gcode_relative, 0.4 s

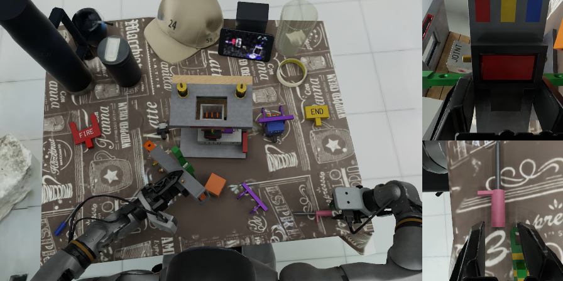R 160 -292 34, -14 47 -87, 99 2 -15, 30. L 225 86 120, 62 -78 -1, -24 -17 -96, 44. Camera 103 1 873, 27 2 -96, 1 -100 -2

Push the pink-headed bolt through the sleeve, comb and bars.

T1 G91 G1 X-2.6 Y5.9 Z-10.4 A0.0 B0.0 C0.0 S29.1
T2 G91 G1 X0.0 Y0.0 Z0.0 A0.0 B0.0 C0.0 S0.0
